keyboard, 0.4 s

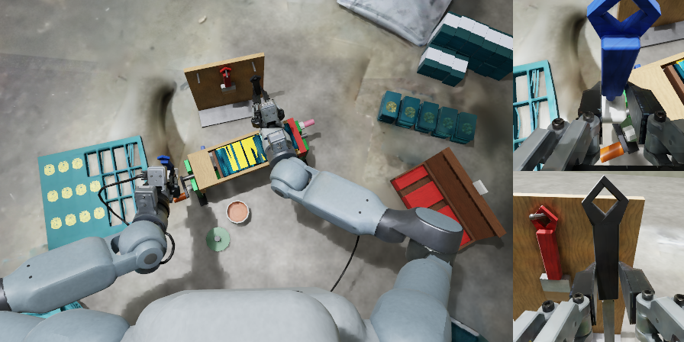R 3 1065 487, -27 26 93, 95 -7 29, 20. L -235 1050 252, -1 70 71, 100 0 1, 20. Camera 1329, 0 97 23, 100 0 0

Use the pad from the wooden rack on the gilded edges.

R> d1 f10 w8 k1 e3 j2 x19 L> x20
